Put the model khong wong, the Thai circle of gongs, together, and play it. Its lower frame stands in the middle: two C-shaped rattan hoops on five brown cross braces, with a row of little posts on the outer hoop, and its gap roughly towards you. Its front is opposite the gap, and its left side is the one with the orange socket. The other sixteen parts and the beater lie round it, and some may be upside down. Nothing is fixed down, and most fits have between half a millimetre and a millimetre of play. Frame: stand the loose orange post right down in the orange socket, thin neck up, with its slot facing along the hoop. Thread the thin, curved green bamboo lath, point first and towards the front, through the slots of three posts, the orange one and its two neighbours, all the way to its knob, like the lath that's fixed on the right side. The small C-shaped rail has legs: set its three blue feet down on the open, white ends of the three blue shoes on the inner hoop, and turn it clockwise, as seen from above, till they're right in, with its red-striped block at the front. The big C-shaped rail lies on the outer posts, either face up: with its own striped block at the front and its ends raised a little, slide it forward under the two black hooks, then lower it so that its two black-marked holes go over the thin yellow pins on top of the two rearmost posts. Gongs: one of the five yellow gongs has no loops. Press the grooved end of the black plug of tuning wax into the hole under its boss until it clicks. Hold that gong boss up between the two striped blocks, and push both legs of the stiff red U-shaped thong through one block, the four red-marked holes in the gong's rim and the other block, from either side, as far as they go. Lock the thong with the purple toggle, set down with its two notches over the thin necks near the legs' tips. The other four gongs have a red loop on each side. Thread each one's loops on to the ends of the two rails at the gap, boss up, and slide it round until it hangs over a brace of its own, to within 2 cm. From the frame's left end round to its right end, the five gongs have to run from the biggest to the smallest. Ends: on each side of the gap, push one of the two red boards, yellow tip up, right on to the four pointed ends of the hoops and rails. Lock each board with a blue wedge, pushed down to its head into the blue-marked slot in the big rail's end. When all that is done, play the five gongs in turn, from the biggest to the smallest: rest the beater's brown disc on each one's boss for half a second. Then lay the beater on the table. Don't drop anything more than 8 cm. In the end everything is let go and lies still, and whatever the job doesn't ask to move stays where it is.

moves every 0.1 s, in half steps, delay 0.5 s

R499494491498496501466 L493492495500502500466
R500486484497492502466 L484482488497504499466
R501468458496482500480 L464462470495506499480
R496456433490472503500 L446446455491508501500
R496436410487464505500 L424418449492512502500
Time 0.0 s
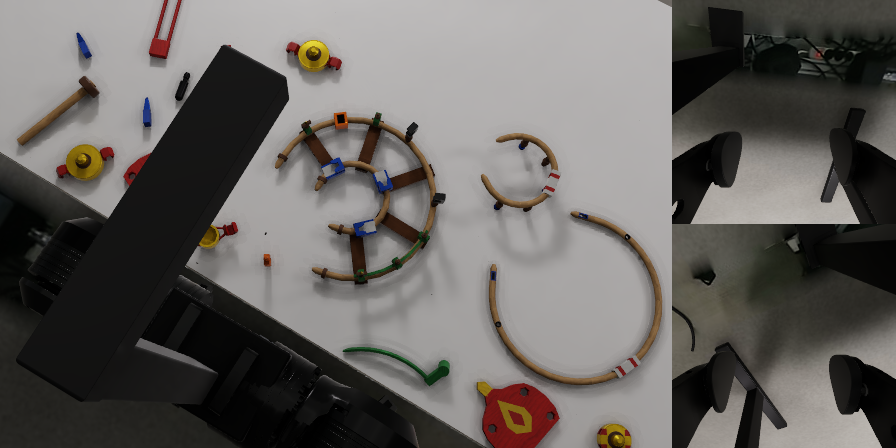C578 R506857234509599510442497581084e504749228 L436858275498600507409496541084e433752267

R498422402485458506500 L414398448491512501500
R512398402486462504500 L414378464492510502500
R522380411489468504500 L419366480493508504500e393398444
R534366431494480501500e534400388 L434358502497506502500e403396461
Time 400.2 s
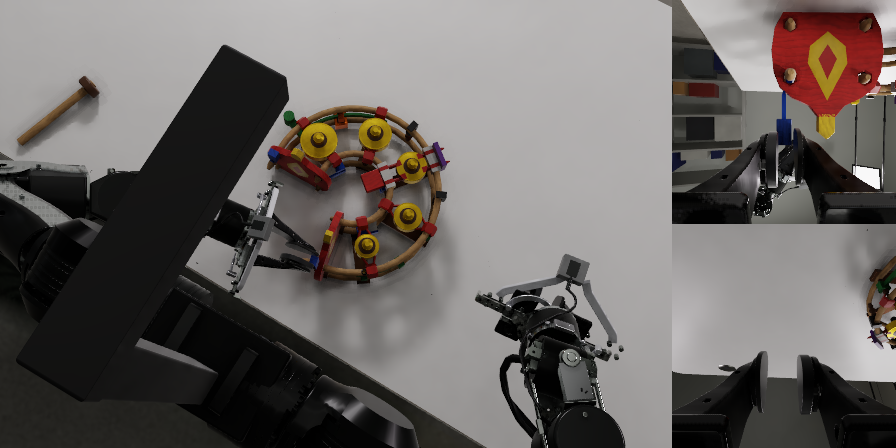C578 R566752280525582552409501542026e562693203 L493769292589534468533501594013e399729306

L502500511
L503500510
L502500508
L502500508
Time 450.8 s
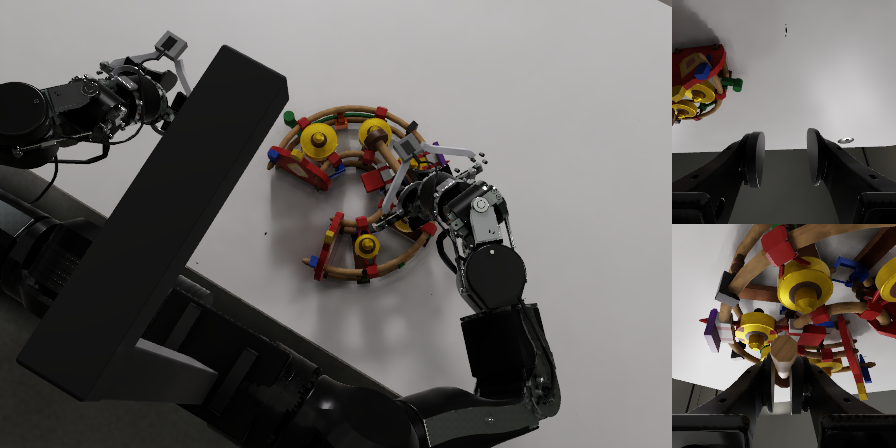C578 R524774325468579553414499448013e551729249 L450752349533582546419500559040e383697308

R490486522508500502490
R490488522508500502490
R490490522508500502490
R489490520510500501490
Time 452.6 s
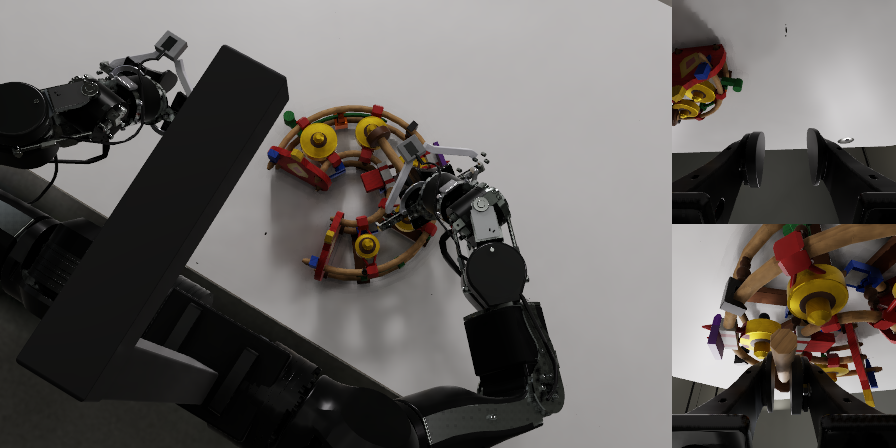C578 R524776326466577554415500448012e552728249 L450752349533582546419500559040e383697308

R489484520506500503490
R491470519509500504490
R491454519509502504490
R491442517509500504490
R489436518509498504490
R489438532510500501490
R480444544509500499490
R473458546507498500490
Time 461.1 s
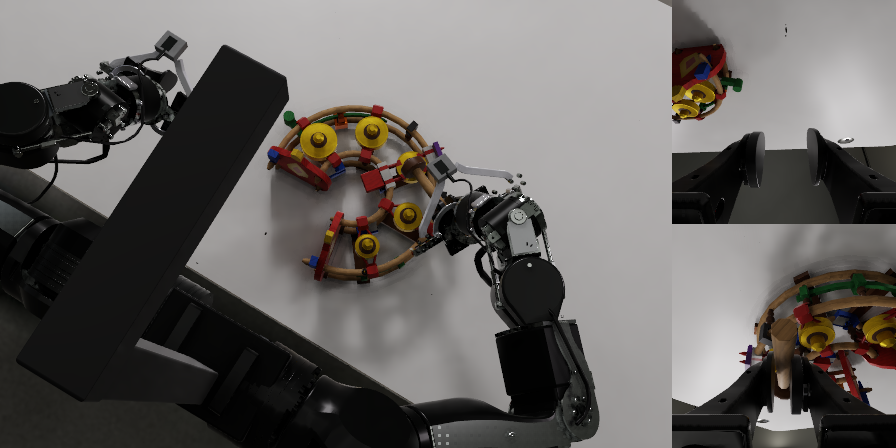C578 R536773313474587541415499448013e559721243 L450752349533582546419500559040e383697308

R502480520508502502490
R503486512
R500490507
R498496504
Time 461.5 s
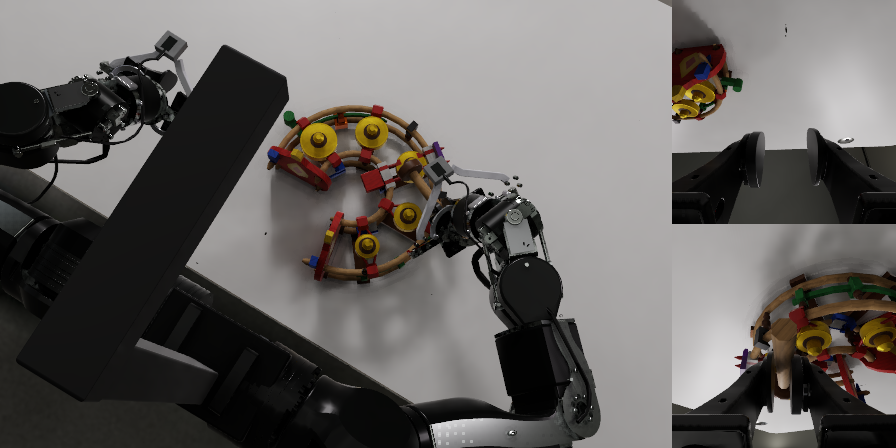C578 R535772314473587542415499447013e559720244 L450752349533582546419500559040e383697308

hold
hold
hold
R501504506
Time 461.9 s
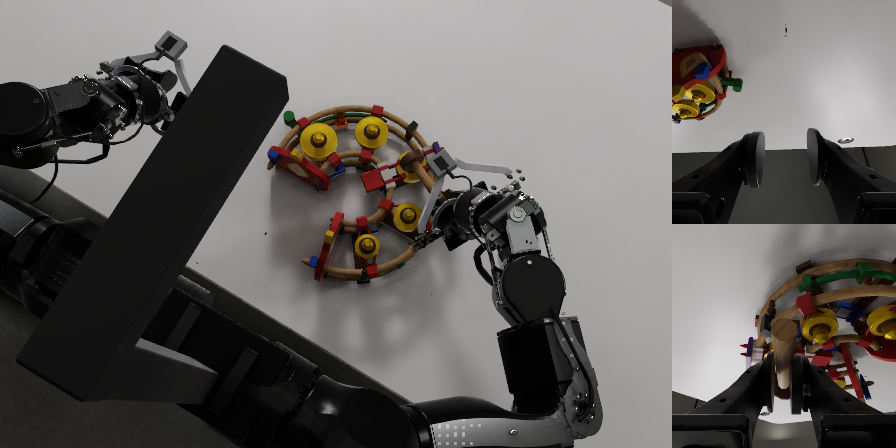C578 R536770316473586544415500448013e560720244 L450752349533582546419500559040e383697308

R505510509
R506514506
R499514503
R497512499
R498512497e505492504
R498512497e505490504
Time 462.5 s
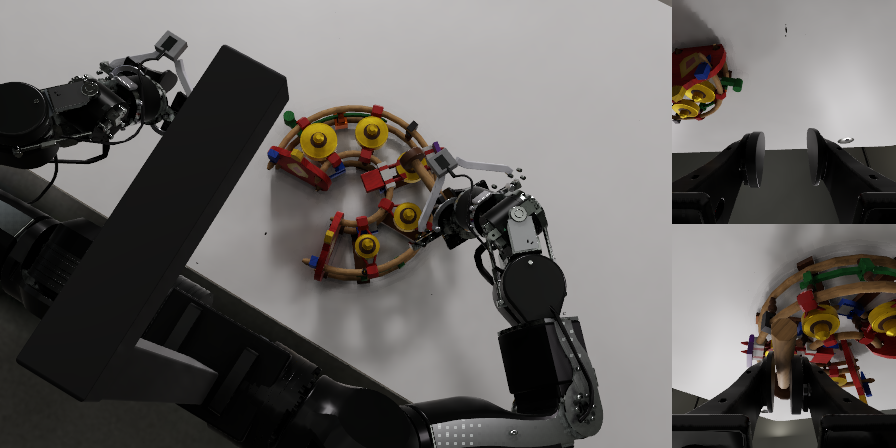C578 R537771316472585545415500448013e560720244 L450752349533582546419500559040e383697308

R501512495
R508510498
R507510496
R504508495
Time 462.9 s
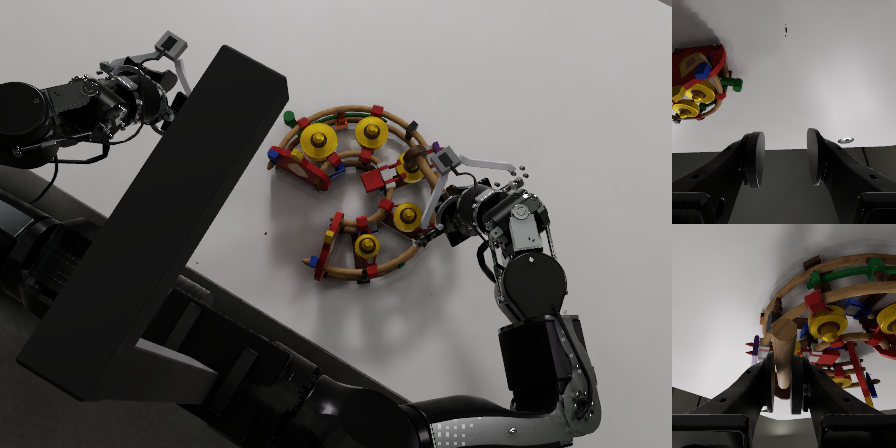C578 R536772318472584546415500448013e559720245 L450752349533582546419500559040e383697308

R504508495
R504506495
R504506495
R503508494
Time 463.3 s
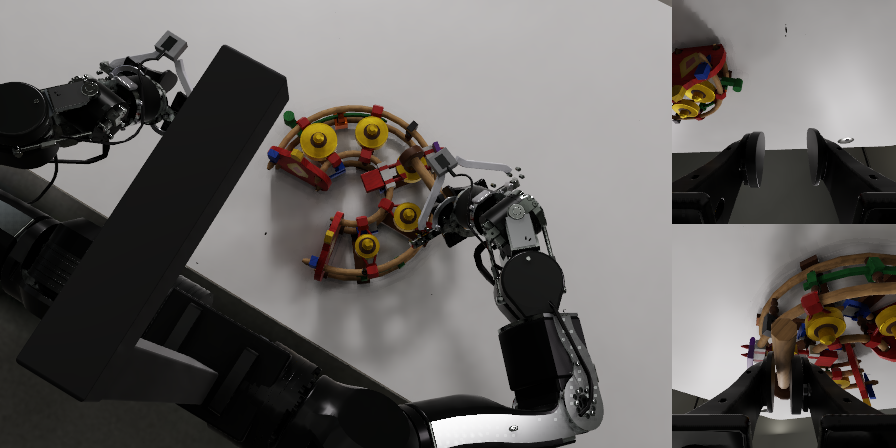C578 R536773318472584546415500448013e560719245 L450752349533582546419500559040e383697308

R504506495
R502504496
R502504496
R502504496
R502502499
hold
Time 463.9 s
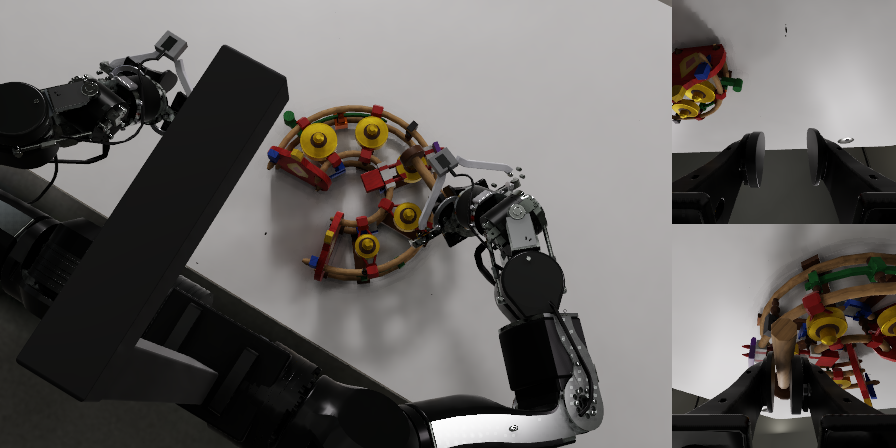C578 R536773318472584546415500448013e560719245 L450752349533582546419500559040e383697308

R502502499
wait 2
R502504499
R501506497
R501508497
R502508496
R500508496
R500508496
R500508496
R500508496
R500508496
R500508496
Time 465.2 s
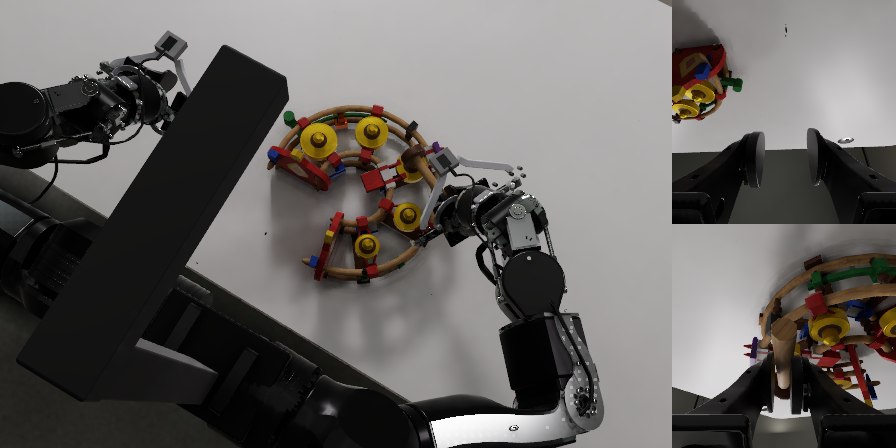C578 R537773318472584547415501447013e560719245 L450752349533582546419500559040e383697308

R500506496
R500506496
R500506496
R500504496
R500504496
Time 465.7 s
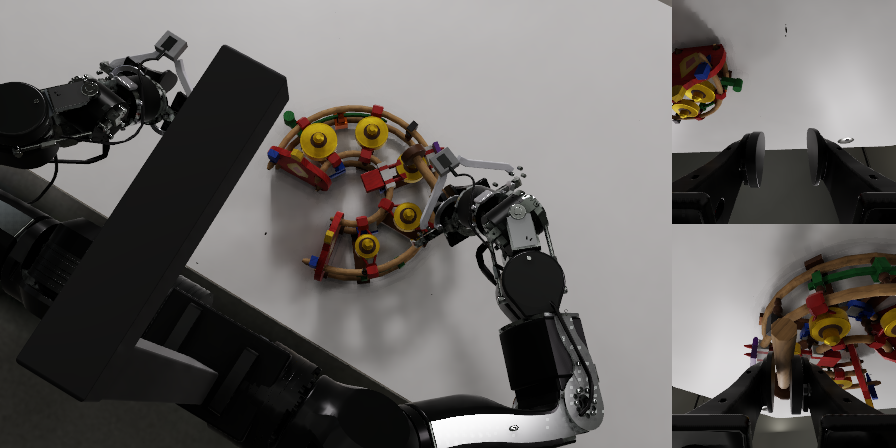C578 R537773318472584547415501448013e560719245 L450752349533582546419500559040e383697308

hold
Re505492504
Re505492504
hold
R500496500
R501494502
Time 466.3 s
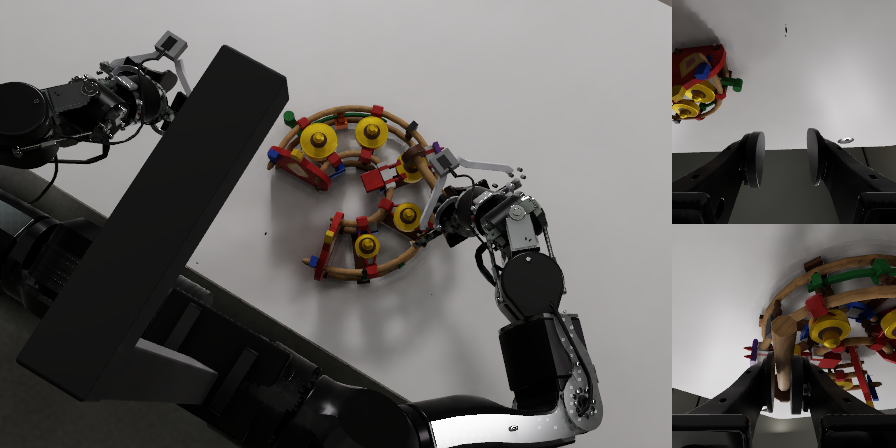C578 R537774318472584547414501448013e560719245 L450752349533582546419500559040e383697308

R499496503
R499496503
R500496504
R499496503
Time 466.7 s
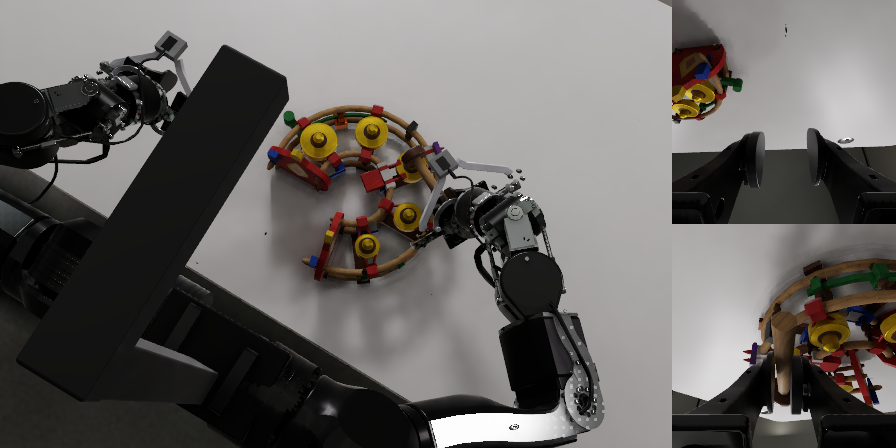C578 R537774317472584546415500448013e560719245 L450752349533582546419500559040e383697308

R500478504
R502460508504502500490
R502452499
R493448492505500501490
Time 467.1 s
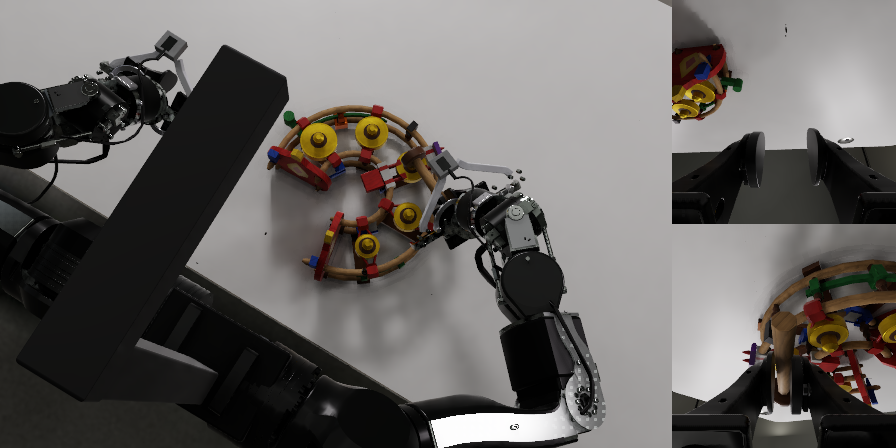C578 R537774317472585546415500448013e560718245 L450752349533582546419500559040e383697308

R487456466500498500490
R486464448499498498490
R487478438498500497490
R487490434496500498490
R486500457
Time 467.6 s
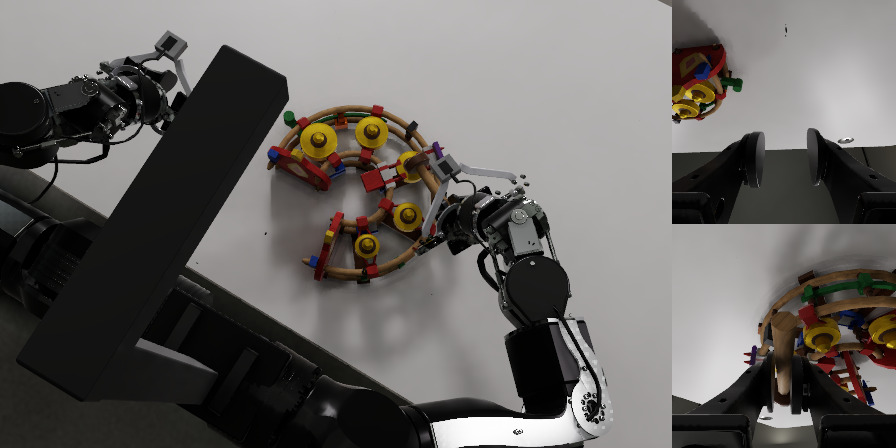C578 R537771312474587542414499448013e562716242 L450752349533582546419500559040e383697308

R489504481501500502490
R491508501
R489506509506498503490
R489502513506498503490
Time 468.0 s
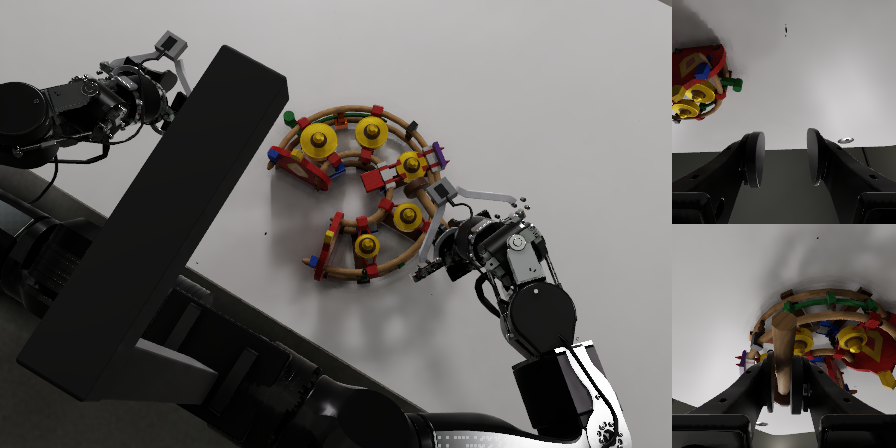C578 R536767300478590538414501448013e564713235 L450752349533582546419500559040e383697308

R489496513506500503490
R490492515507500505490
R488490516507500505490
R490488515507500505490
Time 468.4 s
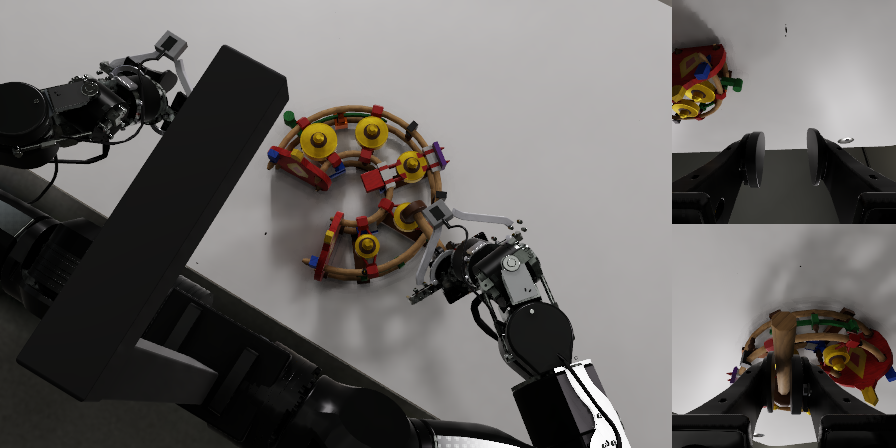C578 R536770296479591536414501448013e564712231 L450752349533582546419500559040e383697308

R490488515506500503490
R493492511
R493494508
R495496507
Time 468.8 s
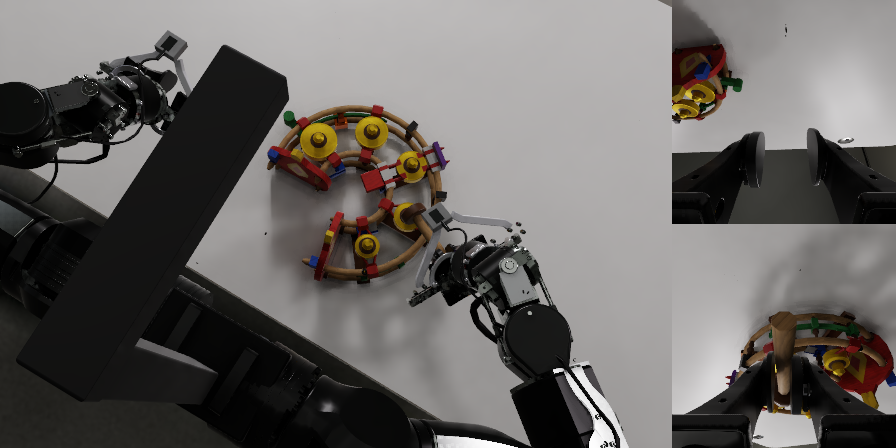C578 R536771296479591536414501448013e564712231 L450752349533582546419500559040e383697308

R499496505
R498498504
hold
hold
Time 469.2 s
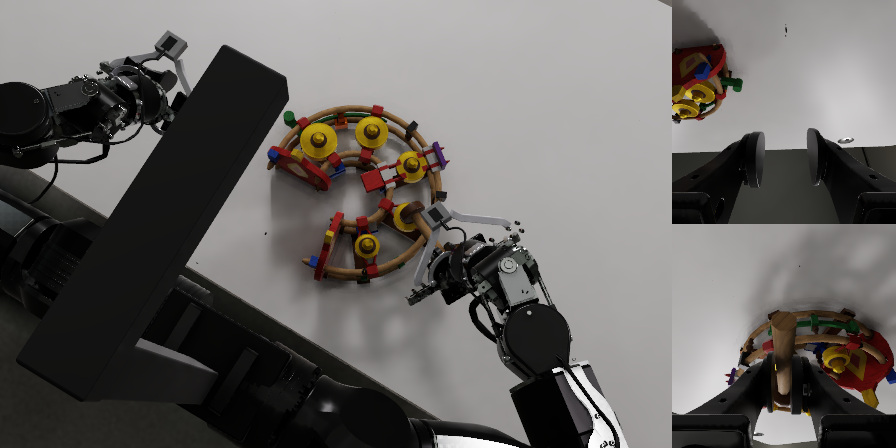C578 R536770296478590537414501448013e564713231 L450752349533582546419500559040e383697308

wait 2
R498506501502500503490
R497514502505500504490
R500516500
R501516495
R501512495
R503514494
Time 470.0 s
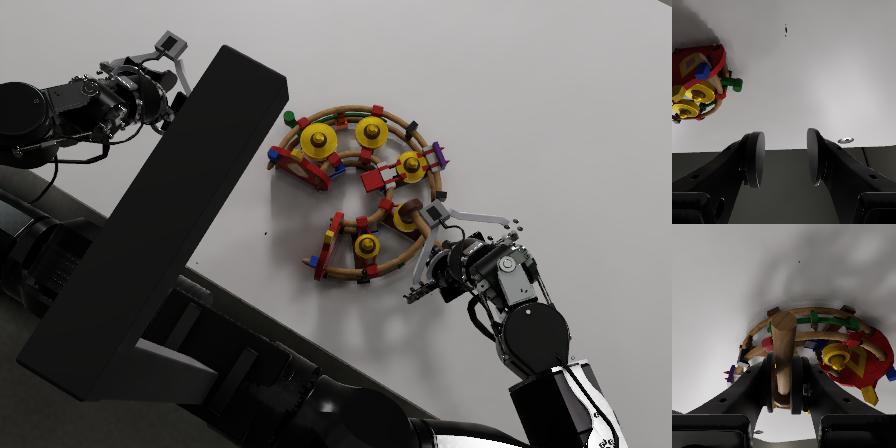C578 R534770298477589539415500448013e564713231 L450752349533582546419500559040e383697308

R505514493
R503514494
R503514494
R503514494
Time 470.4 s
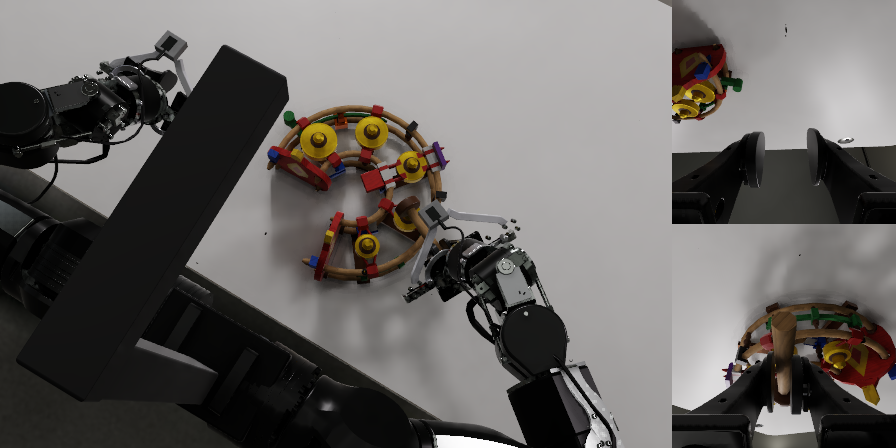C578 R534771298476588541415501448013e564714231 L450752349533582546419500559040e383697308

R503510494
R501508495
R503508494
R503508494
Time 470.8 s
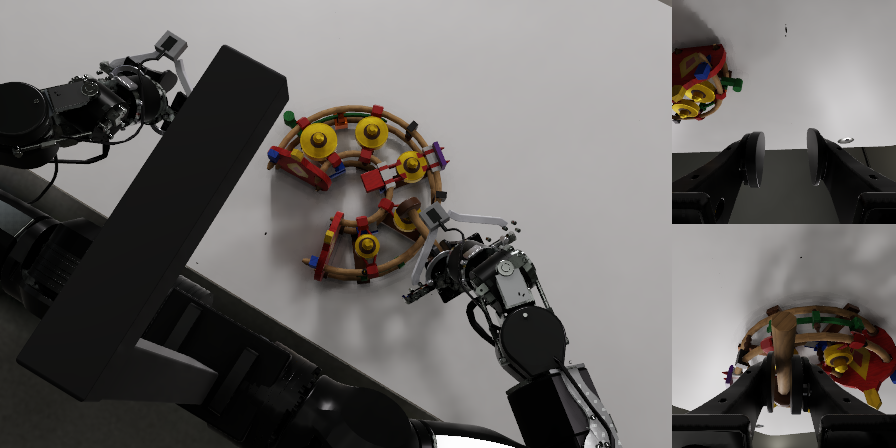C578 R535773298476588541414501448013e563714230 L450752349533582546419500559040e383697308

R504508495
R504506495
R502504496
R502504496
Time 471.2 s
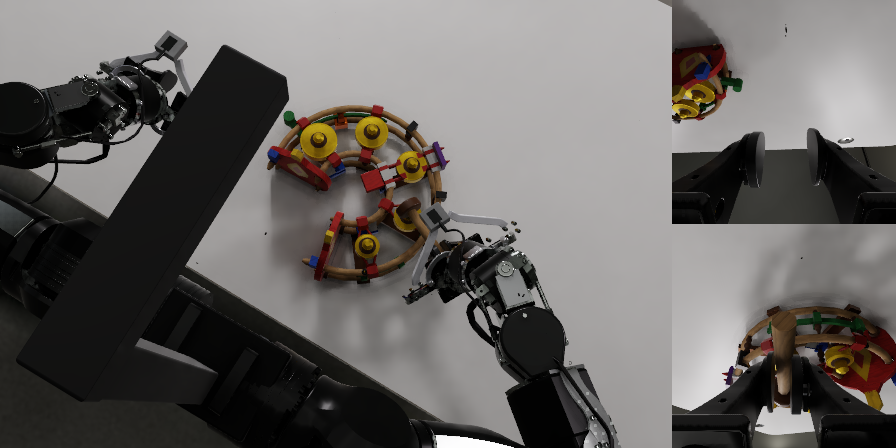C578 R535773298476588542414501448013e563714230 L450752349533582546419500559040e383697308

R502504496
R501504495
R501504495
R502504496
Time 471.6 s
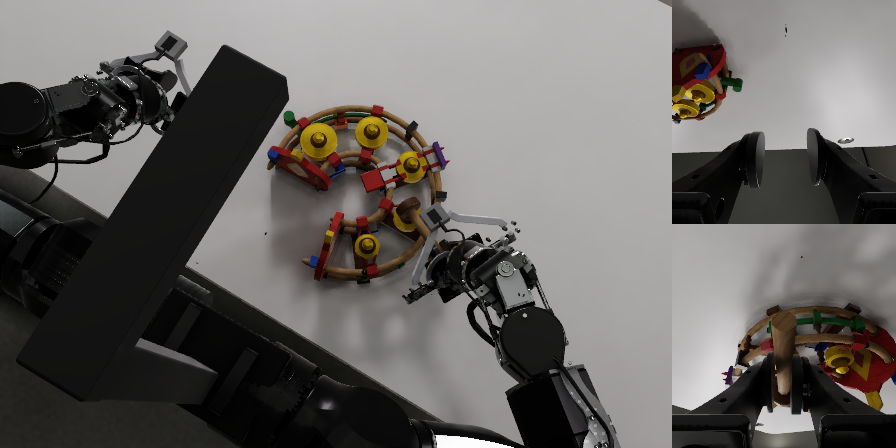C578 R535773298476588541414501448013e563714230 L450752349533582546419500559040e383697308

R502504496
R502504496
R502502496
R502502496
R501502497
hold
hold
hold
R501504497
R501506497
R501506497
R501506497
R499504498
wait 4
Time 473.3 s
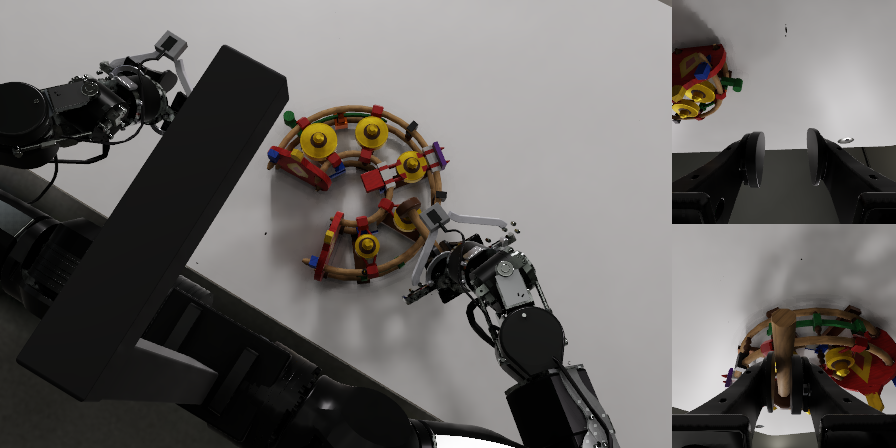C578 R535774298476588541414501448013e563715230 L450752349533582546419500559040e383697308

hold
R501482502
R502464503
R495454499
R485446502509500499490
R461450493510500501490
R442458480508498502490
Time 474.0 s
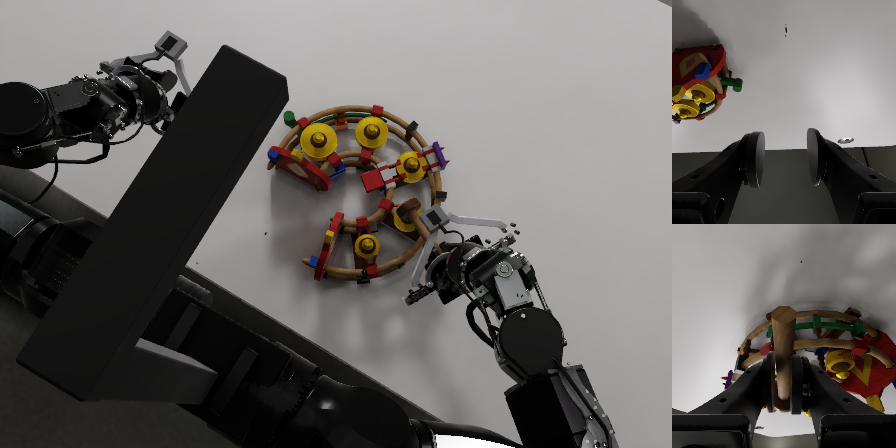C578 R535774297476588540414500448013e563714230 L450752349533582546419500559040e383697308

R433472477506496503490
R433484472506496503490
R450492485507498505490
R464498498508498507490
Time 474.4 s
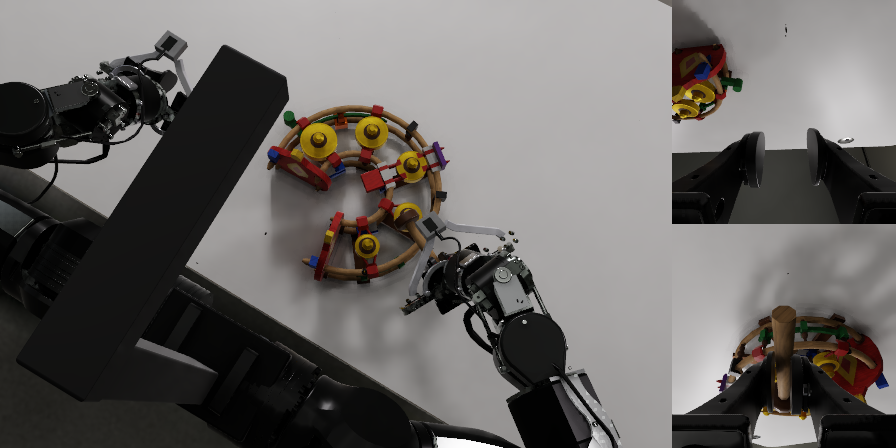C578 R532770292479591537414500449013e564713228 L450752349533582546419500559040e383697308

R484502512507500505490
R487502517507500505490
R491494519509500504490
R491488519509500504490
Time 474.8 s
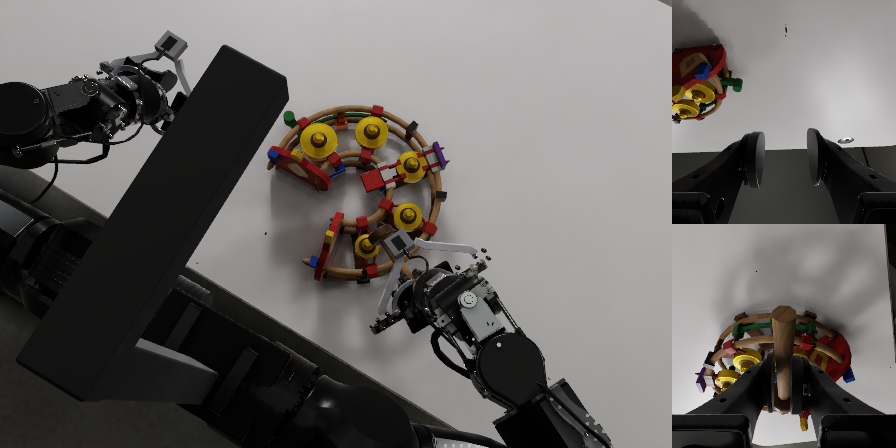C578 R522769285479591536415500448013e563714226 L450752349533582546419500559040e383697308

R492486521510500506490
R492484521510500506490
R493484520509500504490
R495484519509500504490
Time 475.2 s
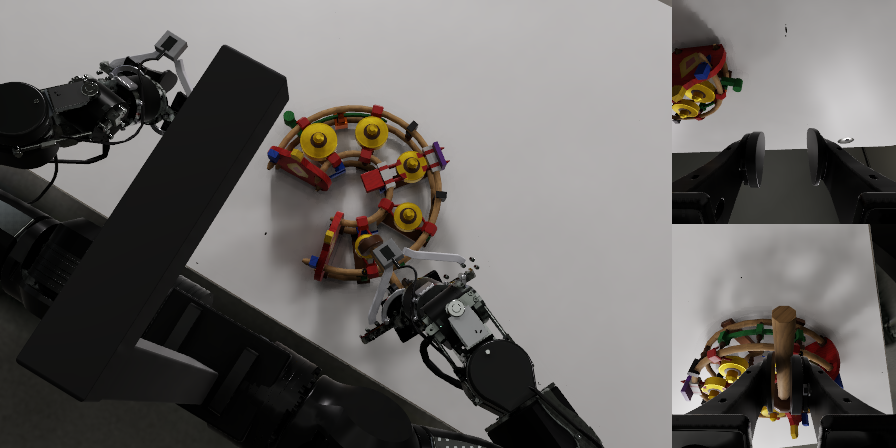C578 R521771284479591535415500448013e562715225 L450752349533582546419500559040e383697308

R496488516506500503490
R497492511
R497494506
R500496504
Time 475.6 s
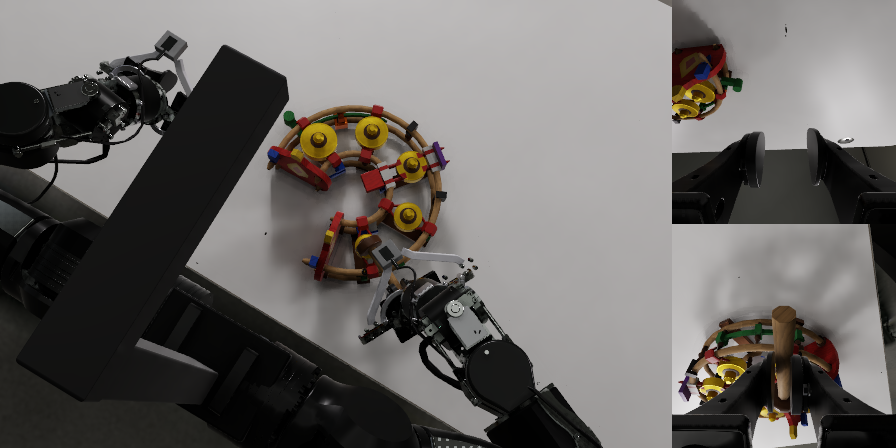C578 R521771284478591536415500448013e562715225 L450752349533582546419500559040e383697308

R499496503
hold
hold
hold
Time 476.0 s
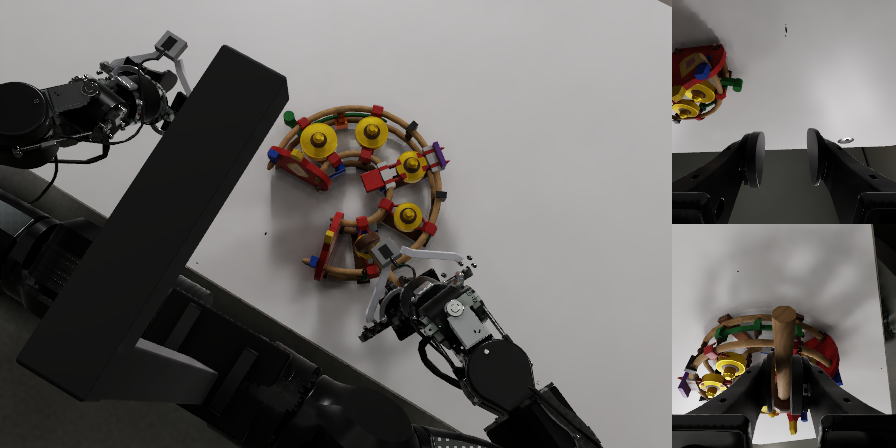C578 R520771285477590537415500448013e562715226 L450752349533582546419500559040e383697308

hold
R501508502496500498490
R500518504492498493490
R499518505494498497490
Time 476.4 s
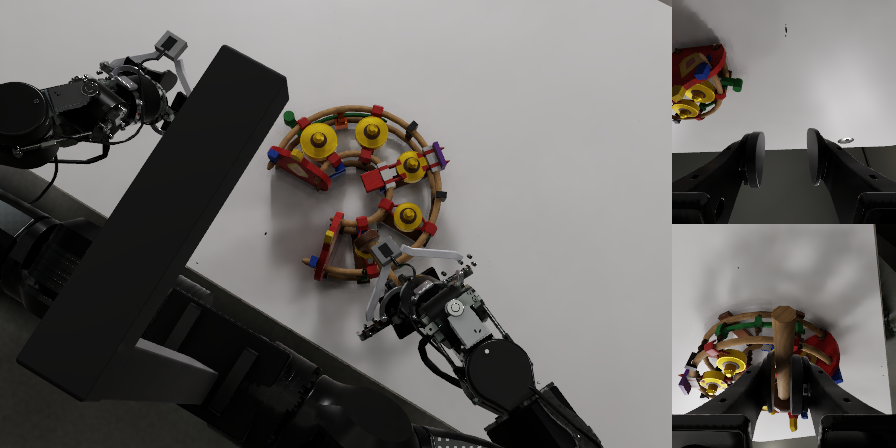C578 R520770285477590538415500447013e562716226 L450752349533582546419500559040e383697308

R498514504
R502512499
R500514496
R501514495
R502516492
R502516492
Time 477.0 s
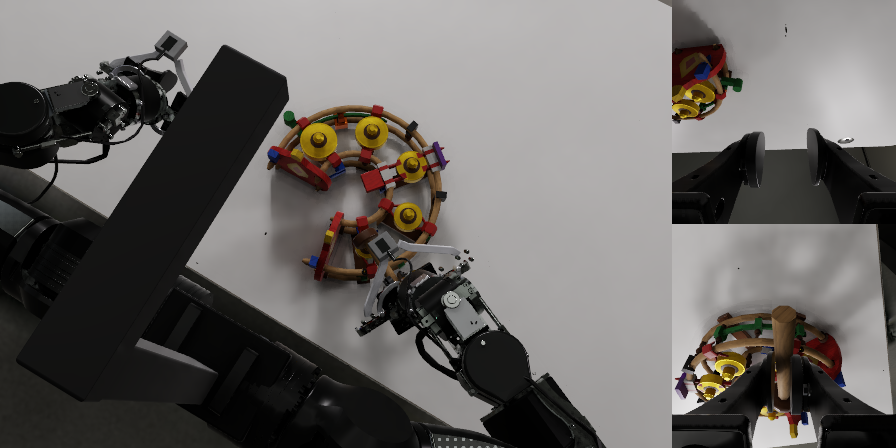C578 R520772287478591535415500447013e561717228 L450752349533582546419500559040e383697308

R501516490
R502514492
R504512491
R504510491
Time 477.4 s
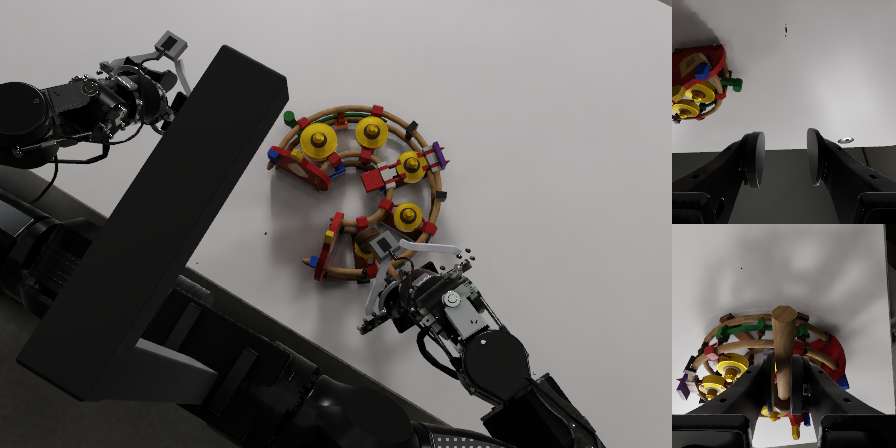C578 R520773287478591536415501447013e561717228 L450752349533582546419500559040e383697308

R503510489e494508494
R503510489e494508494
R503512489
R502510492
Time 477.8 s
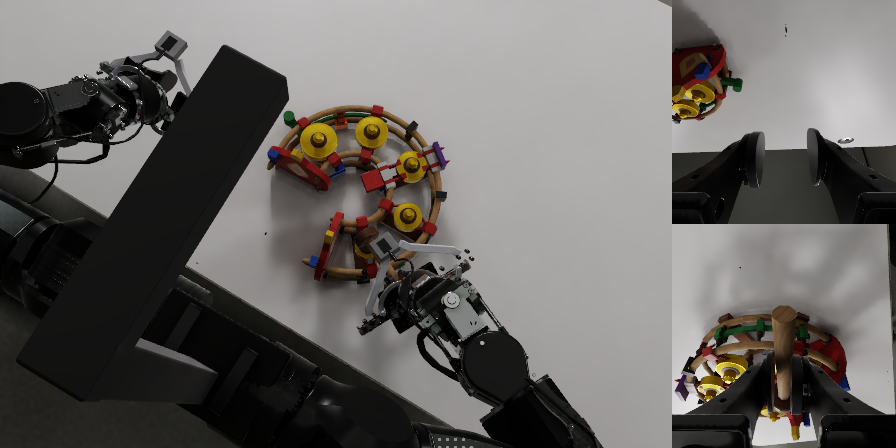C578 R520774287477590537415501447013e561717228 L450752349533582546419500559040e383697308

R502508492
R502508492
R502506492
R502506492
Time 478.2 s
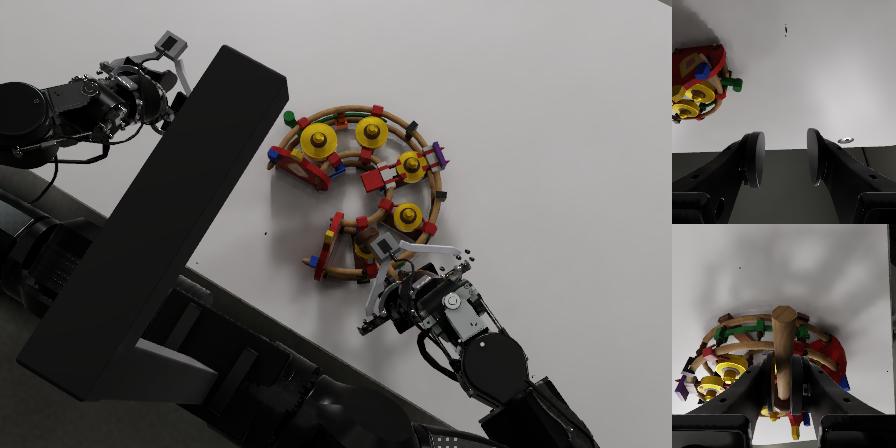C578 R520774287477590537415501447013e561718227 L450752349533582546419500559040e383697308

R501504495
R500502496
hold
hold
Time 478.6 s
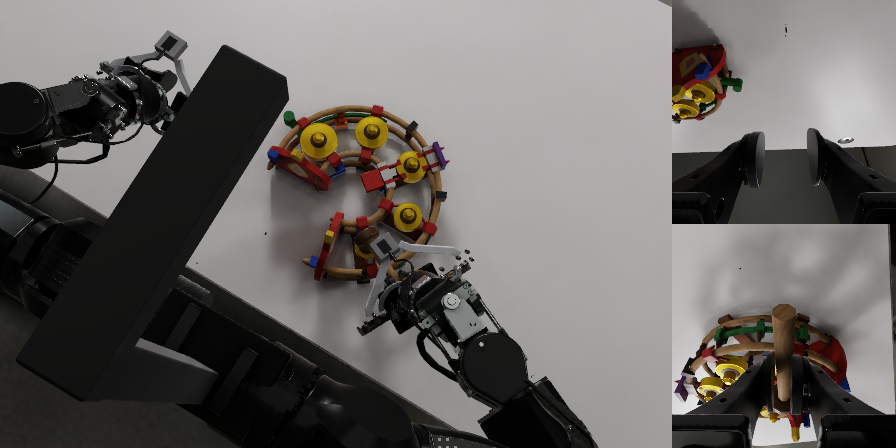C578 R520775287478590537415501447013e561718227 L450752349533582546419500559040e383697308

hold
hold
hold
R500500500
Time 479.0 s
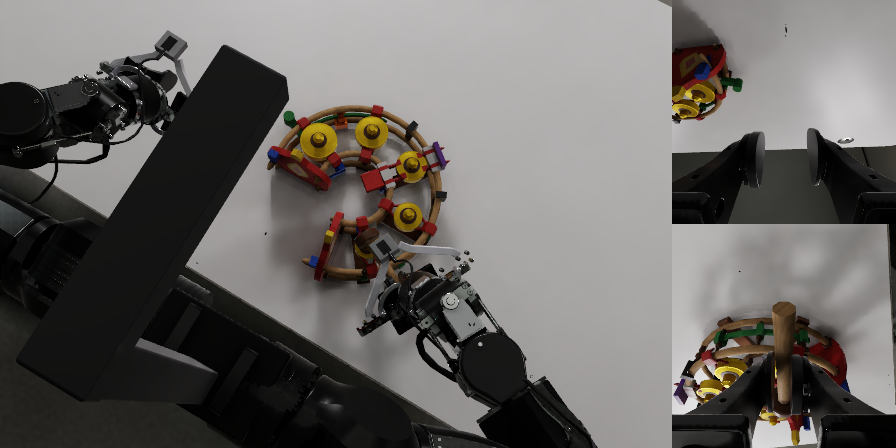C578 R520775287478591536415501447013e560719227 L450752349533582546419500559040e383697308

R500502500
R500504500
R502504499
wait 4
R501488502
R499476503
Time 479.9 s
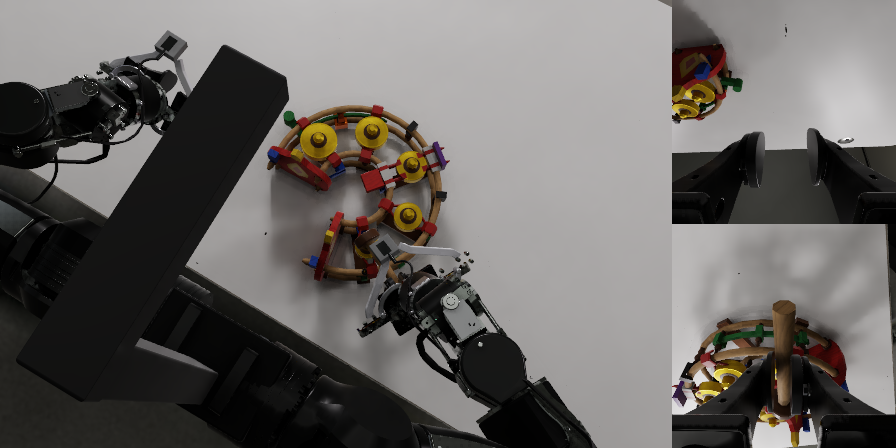C578 R520775287478591536415500447013e560719227 L450752349533582546419500559040e383697308

R502452503
R504430511507500500490
R541450495518502503490
R577480473524504505490
R602528441515510503490
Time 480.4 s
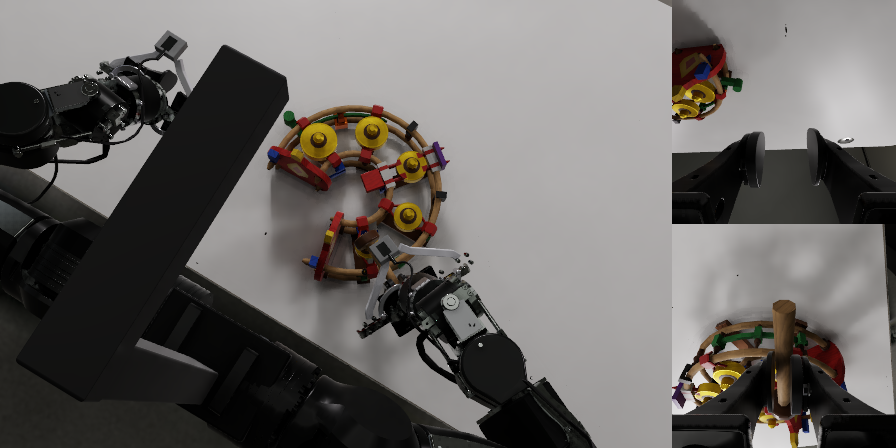C578 R520775285478592533416499446012e561717226 L450752349533582546419500559040e383697308

R602558433513512502490
R574580448508508502490
R551594464505506501490
R517586490506502506490
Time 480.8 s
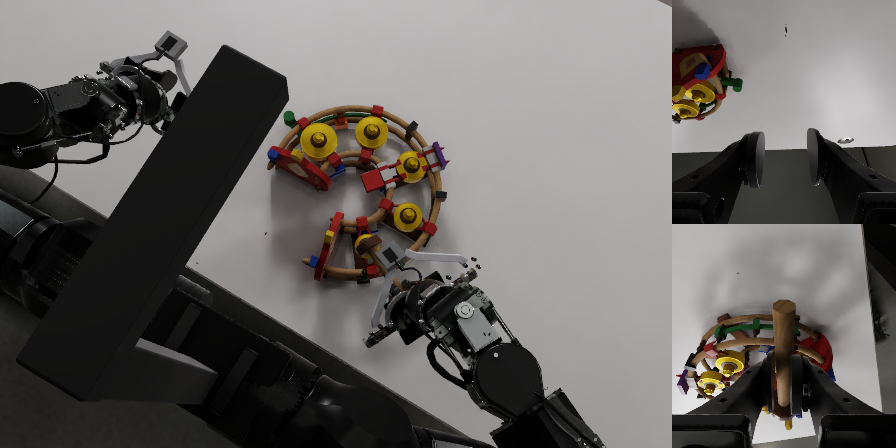C578 R525769281474589538416499445012e563710220 L450752349533582546419500559040e383697308

R500576504506502506490
R492552521510502506490
R489536525509500504490
R490518527509500504490
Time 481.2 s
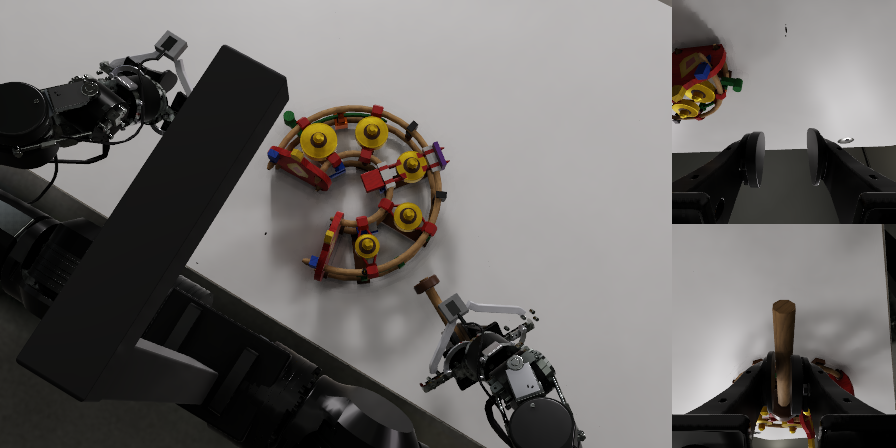C578 R543784268477587543414502450012e562703209 L450752349533582546419500559040e383697308

R491508528511500503490
R493498527510500501490
R495496524507500500490
R494494522507500500490
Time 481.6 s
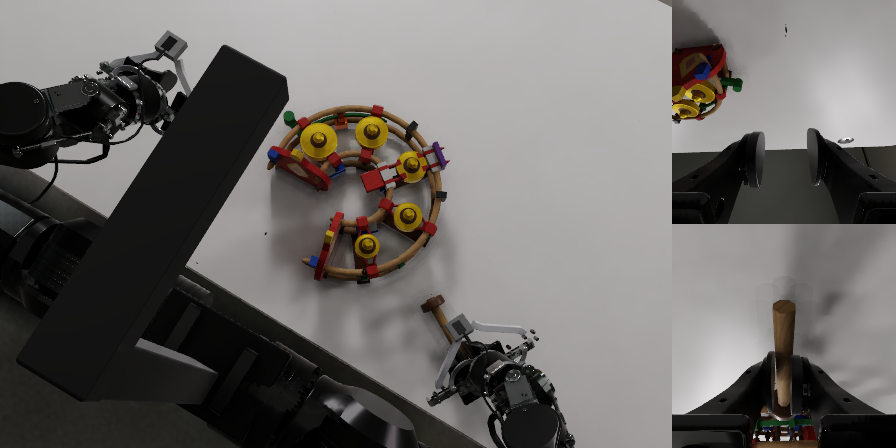C578 R544798266476588542413500450012e560710210 L450752349533582546419500559040e383697308

R494494522505500501490
R494494522507500500490
R494494522507500500490
R495494519505500501490
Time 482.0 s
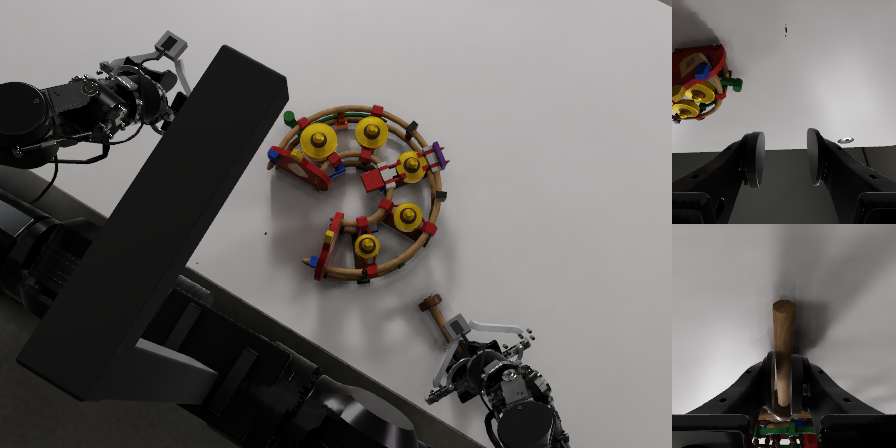C578 R544799267475586544413500451012e559712211 L450752349533582546419500559040e383697308

R495496515
R497496511
R499496510
R499496505
R499498503
hold
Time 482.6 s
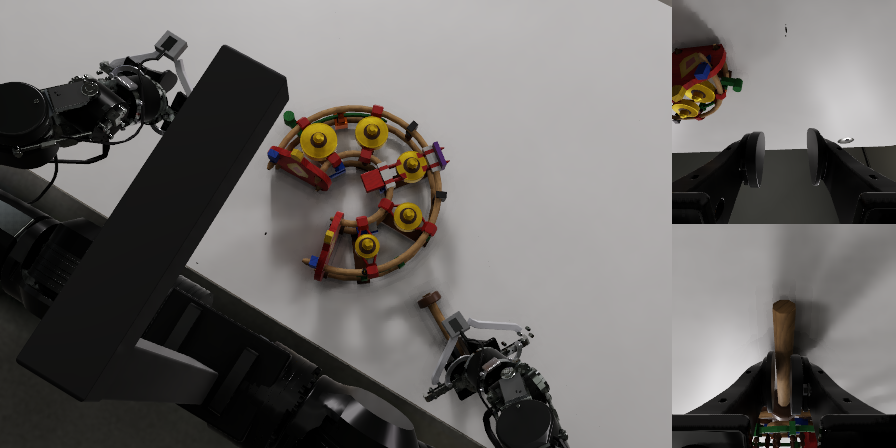C578 R543799268475586544413500451012e559713211 L450752349533582546419500559040e383697308

hold
hold
R499498503502500499523
R499498503502500499523
R500500500500500500518
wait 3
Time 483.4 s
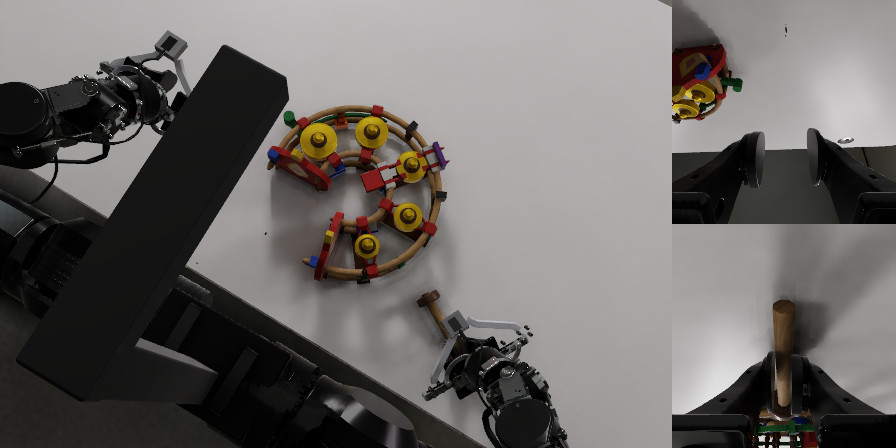C578 R543799268475586545413500451017e559713211 L450752349533582546419500559040e383697308

hold
R504488500
R505476501
R505452501
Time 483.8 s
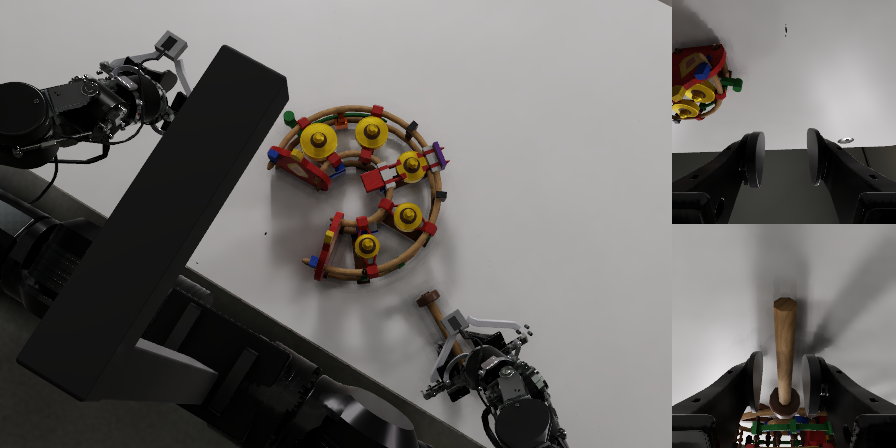C578 R543799269475586545413501451035e559713211 L450752349533582546419500559040e383697308

R507436500
R514412504503506498505
R518396503502510496505
R530384508502522496500
R540380514502532496500
R552392518504542495500
